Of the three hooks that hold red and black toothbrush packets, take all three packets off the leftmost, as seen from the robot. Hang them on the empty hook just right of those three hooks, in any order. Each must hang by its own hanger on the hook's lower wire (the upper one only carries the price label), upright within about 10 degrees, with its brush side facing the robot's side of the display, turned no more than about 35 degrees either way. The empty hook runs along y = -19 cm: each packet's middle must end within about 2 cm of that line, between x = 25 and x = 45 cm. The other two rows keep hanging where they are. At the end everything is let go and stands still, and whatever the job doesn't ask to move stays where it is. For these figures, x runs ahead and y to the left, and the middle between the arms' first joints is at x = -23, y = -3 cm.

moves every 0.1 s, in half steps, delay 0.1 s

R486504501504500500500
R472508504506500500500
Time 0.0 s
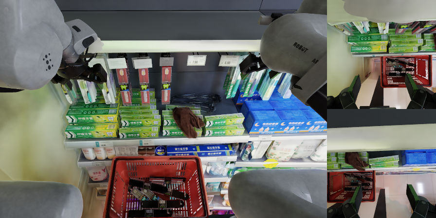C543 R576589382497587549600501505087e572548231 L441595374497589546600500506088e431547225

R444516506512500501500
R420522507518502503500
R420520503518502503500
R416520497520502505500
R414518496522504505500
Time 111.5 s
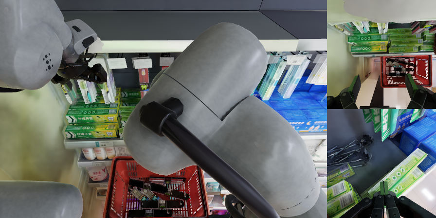C543 R568658408539565566586500449001e511545302 L441595374497589546600500506088e431547225

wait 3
R500504504
R501510508
R503516512
R505520514
R505520516
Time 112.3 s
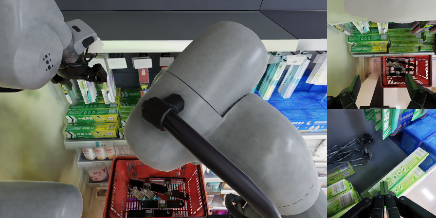C543 R567660409538565566587499450001e512545303 L441595374497589546600500506088e431547225

R505520514
R503518512
R501516508
R500516506
R500518504
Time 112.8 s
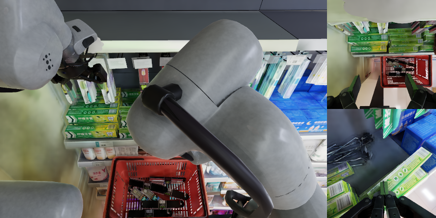C543 R568661410538565566587500451001e512546308 L441595374497589546600500506088e431547225

R500518504
R500518504
R496518502
R492518501
R486518499
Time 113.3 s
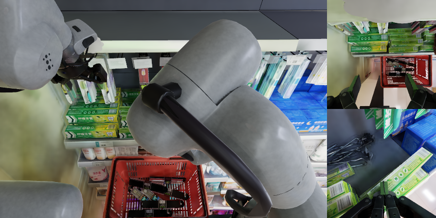C543 R568661410538565566587500451001e512546309 L441595374497589546600500506088e431547225

R484518497
R480518495
R476518494
R473518492498506498500
R473520490498506498500
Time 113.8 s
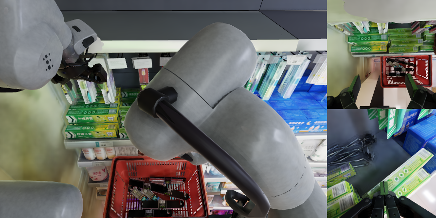C543 R567661411537564567587500451001e511547308 L441595374497589546600500506088e431547225

R475518488498508500500
R477520485498508500500
R483520485498508500500
R487520485498508500500
R489510485496508500500
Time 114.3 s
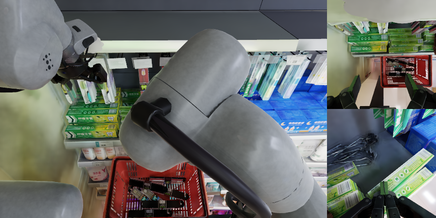C543 R564661411538563568587500451001e509549305 L441595374497589546600500506088e431547225

R491500485496508500500
R491484483498508500500
R491470483498506502500
R489452479504504500516
R488436475510504495516
